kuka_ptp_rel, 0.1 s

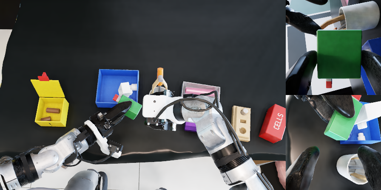R joints -52 -47 46 1 13 19 60, 300 -27 123, 8 67 -74, 96 14 24, 49. L joints -11 40 -48 -11 66 12 6, 296 37 105, 80 -58 -15, -2 22 -97, 52. Camera 91 -61 740, 37 9 -92, 24 -97 0

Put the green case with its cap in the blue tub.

R: PTP_REL {A1 1.16, A2 0.87, A3 -1.13, A4 0.05, A5 1.89, A6 2.02, A7 -1.23}
R: GRIP(48.5)
L: GRIP(40.4)
